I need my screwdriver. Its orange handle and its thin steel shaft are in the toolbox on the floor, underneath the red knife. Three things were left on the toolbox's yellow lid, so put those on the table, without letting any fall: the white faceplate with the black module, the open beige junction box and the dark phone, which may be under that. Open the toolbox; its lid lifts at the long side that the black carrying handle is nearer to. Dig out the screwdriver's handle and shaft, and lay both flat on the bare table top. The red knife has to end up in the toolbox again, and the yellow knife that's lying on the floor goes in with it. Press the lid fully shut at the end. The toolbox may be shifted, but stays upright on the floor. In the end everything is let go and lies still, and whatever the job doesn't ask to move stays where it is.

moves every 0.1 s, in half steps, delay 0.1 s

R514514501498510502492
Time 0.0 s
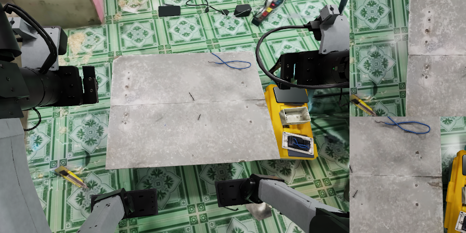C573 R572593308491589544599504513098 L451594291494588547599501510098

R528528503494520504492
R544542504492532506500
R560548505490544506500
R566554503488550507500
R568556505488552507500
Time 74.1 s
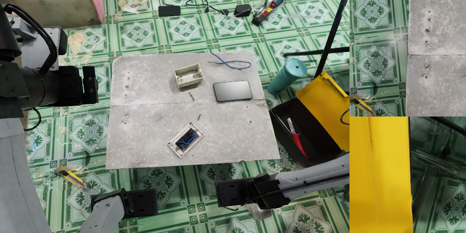C573 R693661308525592529583464543099 L451594291494588547599501510098

R551506523490506506500
R541502518492504502500
R533498516498502494500
R508466508500502494500
R494436506500500494500
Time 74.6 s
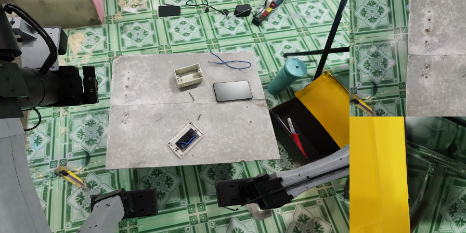C573 R697662309520595525586471543099 L451594291494588547599501510098

R470424499502500500500
R444418491502500506500
R427418486503500512500
R411440486503500522500
R399470487505500530500
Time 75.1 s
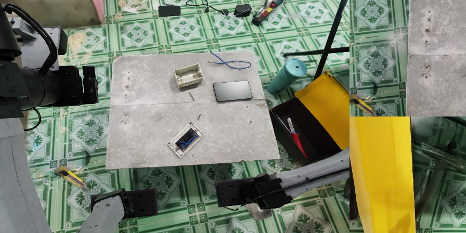C573 R689650306516596523587475542099 L451594291494588547599501510098

R391492487504498536500
R389504485504498536462
R393504485506498534462
R395504485506500532482
R410520488507500526500
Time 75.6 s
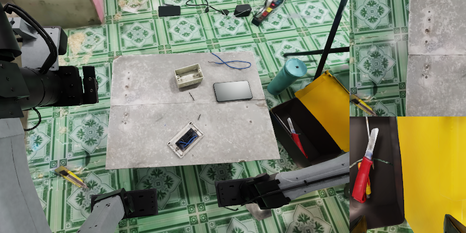C573 R672654301497597523590493543061 L451594291494588547599501510098

R426532488507500520500
R440536491507500516500
R446530493505500514500
R458512496506500510500
R468504496506500506500
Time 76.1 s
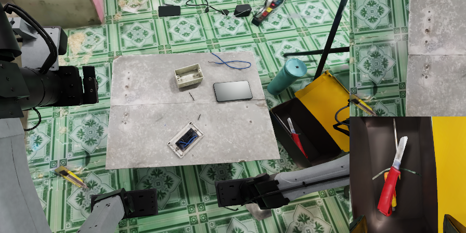C573 R663665299488596523590501543061 L451594291494588547599501510098

R474502497506500504500
R474502497
R474502495
R474500495
R476500495
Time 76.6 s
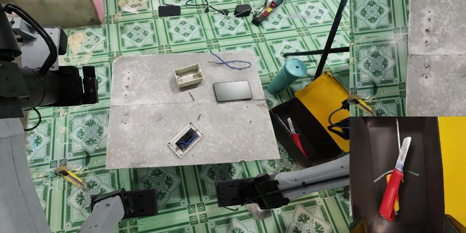C573 R662668299488596524590500543061 L451594291494588547599501510098

R476500495
R478498495
R478494495
R480490497
R480488497
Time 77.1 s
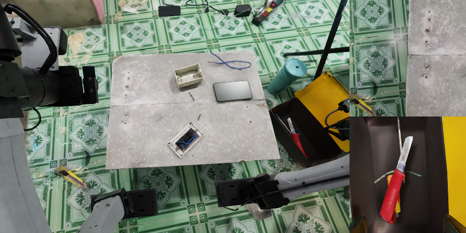C573 R662670298488596524590500543061 L451594291494588547599501510098

R480488497
R480488497
R480488497
R480488497
R486486497
R492488500
R496494498
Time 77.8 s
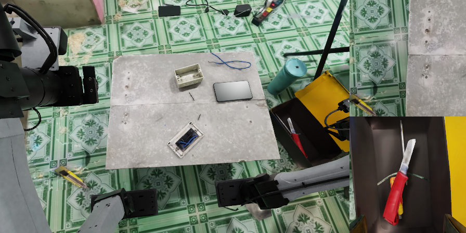C573 R660669298488596526590500543061 L451594291494588547599501510098

R494500498
R494500498
R496500498
R496498498
R496498498
R496500498
R496500498
R496498498
R496498498
R496498498
R496498498
R496500498
R496498498
R496498498
R496498498
R494522490490504502493
R495544484480510503493
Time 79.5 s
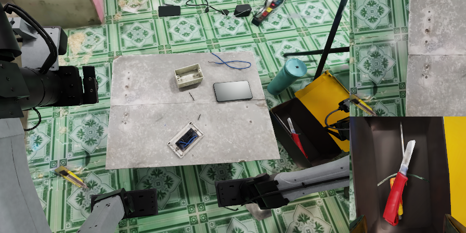C573 R660669298487596526591501542057 L451594291494588547599501510098

R491570474468516506500
R490594467460520508500
R487596469461516510500
R483602469459516512500
R488602467457518510500
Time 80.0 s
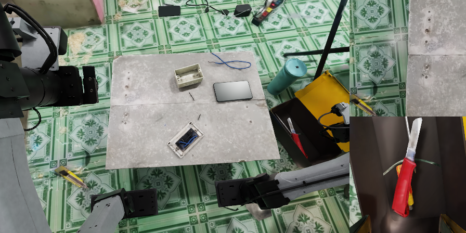C573 R659681293485599509594511531054 L451594291494588547599501510098

R495586476464516506500
R501586478466514502500
R507580484472512501500
R505580484474510501500
R501576486476508503500
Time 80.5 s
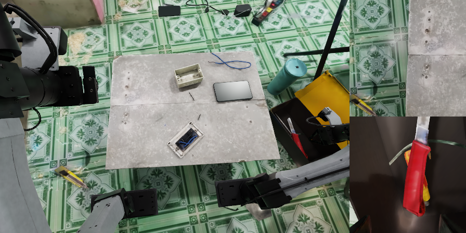C573 R658693290482598495596518521054 L451594291494588547599501510098

R500556490482504501500
R506548496486502499500
R506546498490500498500
R504548498492500500500
R498548496492498502500
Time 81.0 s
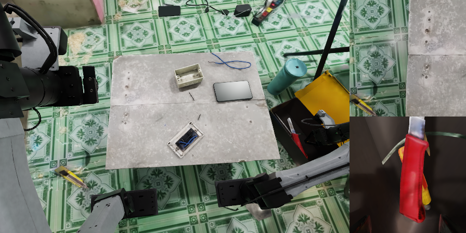C573 R660699289483598492597518518054 L451594291494588547599501510098

R498548496492498502500
R498550496492498502500
R500552496492498502500
R500550498492498502500
R500546498492498502500
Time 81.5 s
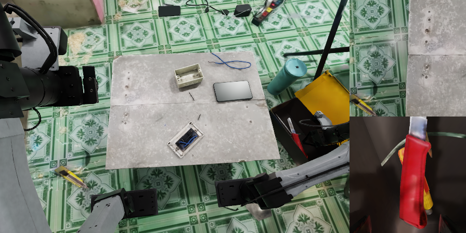C573 R659702289482598491596520518054 L451594291494588547599501510098

R502540498492498500500
R502536498492498500500
R502534498492498500500
R502534498494498500500
R502534500494498500500
R502534500494498500500
R502534500494498500500
R504552508494492492512
R503570518497484484512
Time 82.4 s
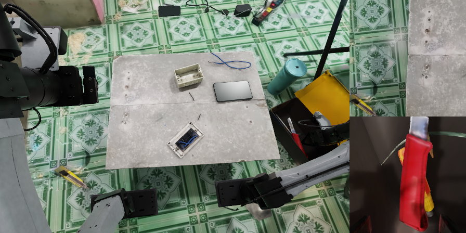C573 R662705290487599492597515518063 L451594291494588547599501510098

R493578516497482486506
R474574507492482492500
R470568501492484498500
R470556495490486500500
R475548489490490502500
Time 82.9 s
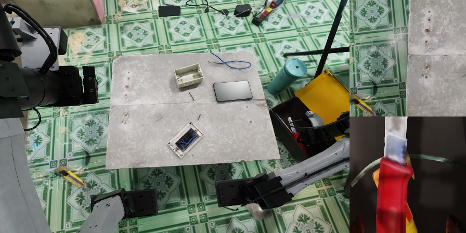C573 R663713294497600494597505524066 L451594291494588547599501510098

R475544485490492504500
R473544485492492506500
R473546483492494508500
R473546483492494508500
R475546485492494506500
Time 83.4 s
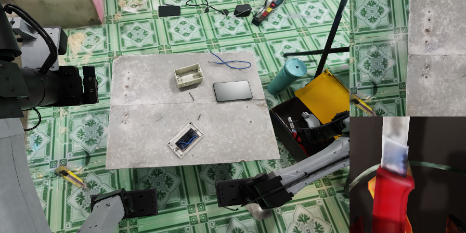C573 R662718293497600493596505526066 L451594291494588547599501510098

R481534487492494506500
R481526487492494506500
R483522489492496504500
R486520491494496504500
R485520489494496504500
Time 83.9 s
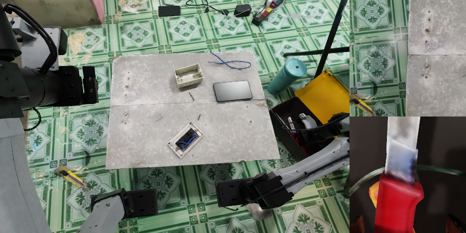C573 R661719293497600493596505526066 L451594291494588547599501510098

R485520489494496504460
R483520489494496504460
R483520489492496504460
R483520489492496506466
R483520489494496506466
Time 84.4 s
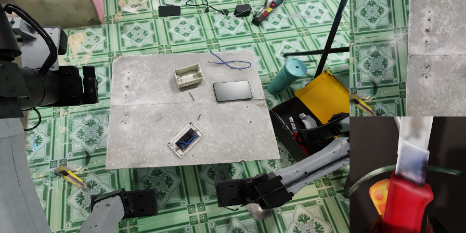C573 R661719293497600493596505526035 L451594291494588547599501510098

R484520491494496504466
R484520491494496504490
R485520489492496504490
R483520489492496504490
R483520489494496504490
R483520489494496506490
R483520489494496506490
R483520489492496504490
R485520489492496504490
R483520489492496504490
R483520489494496504490
R483520489494496506490
R483520489494496506490
R483520489492496504490
R485520489492496504490
R483520489492496504490
R485520489494496504490
R483520489494496506490
R483520489494496506490
R483520489494496504490
R485520489494496504490
R483520487492496504490
R483520489492496504490
R483520489492496506490
R483520489494496506490
R484520491494496504490
R486486493494496504490
R486452495494496504490
R488404499494496504490
R501360512496496498490
R509334522500496492490
R503332522502496490490
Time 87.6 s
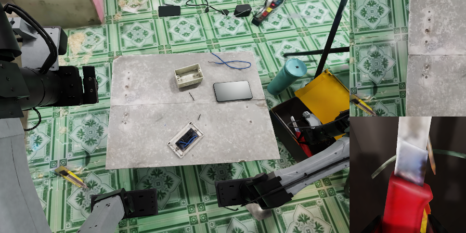C573 R659703293492599490596510527035 L451594291494588547599501510098

R477346513502496492490
R458356506500496494490
R428372498500494496490
R412382496500494496490
R390398491500494498490
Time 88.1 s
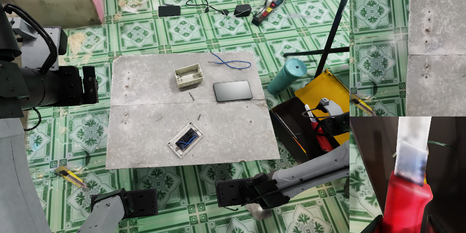C573 R650674295497600492595506531035 L451594291494588547599501510098

R380412488502496498490
R387436486502496500490
R399454485
R407466485500498502490
R427478486
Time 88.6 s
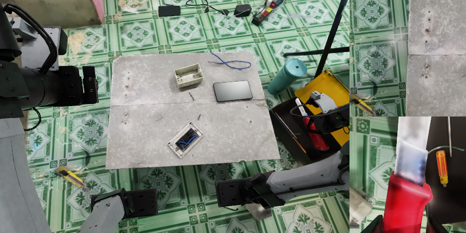C573 R628660293499600494593503536035 L451594291494588547599501510098

R427476486500500502490
R423474484502500502490
R409470484
R428476488502500502490
R429478487500500502490
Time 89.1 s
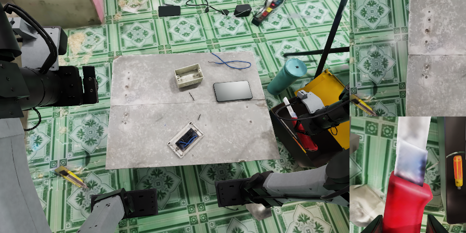C573 R615655292500600497592501539035 L451594291494588547599501510098

R421480482500500502490
R409474480
R431478485500500500490
R431486485
R423492480498502502490
